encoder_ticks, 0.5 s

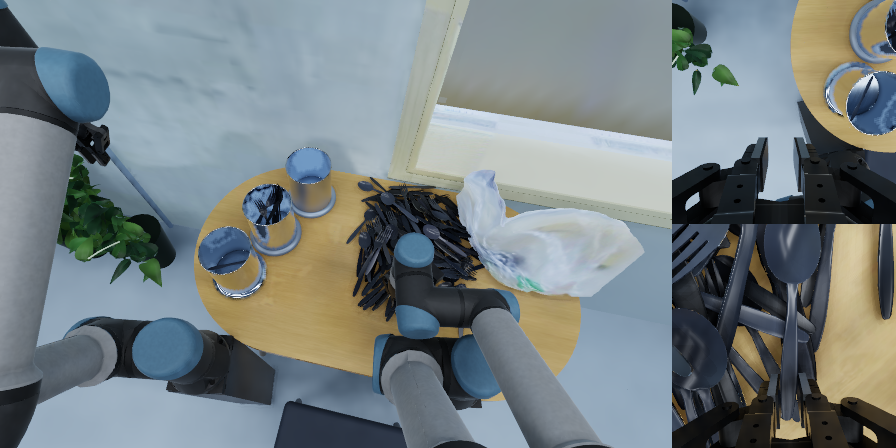R joints -180 -119 160 -125 -92 51, 166 -185 38, -10 -4 -99, -77 -63 10, 12. L joints -181 -113 94 -70 -90 10, 300 439 441, -2 0 -100, -18 -98 0, 20. Camera -109 -30 975, 48 2 -88, 5 -100 1
1,693,3864,630,997,2633,12,-9,759,3123,1253,1023,2159,20

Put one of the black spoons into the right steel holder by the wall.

-6,590,3775,825,1061,2827,0,-9,759,3123,1253,1023,2159,20
